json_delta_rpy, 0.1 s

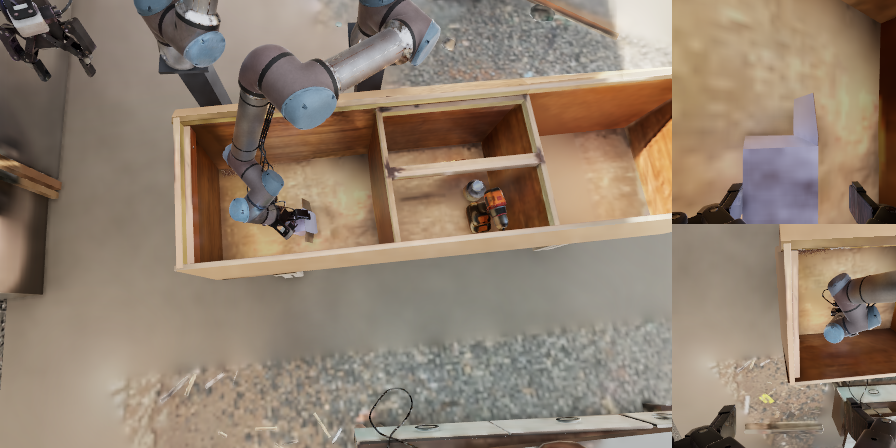R 375 -363 816, 47 4 -88, -3 100 3, 88. L 512 30 84, -6 56 -82, -7 82 57, 88. Camera 855 157 1488, -22 1 -97, 4 100 0

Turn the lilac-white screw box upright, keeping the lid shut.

{"left": {"position": {"x": 0.3, "y": -1.6, "z": 0.1}, "rotation": {"roll": -0.4, "pitch": -0.1, "yaw": 0.0}}}
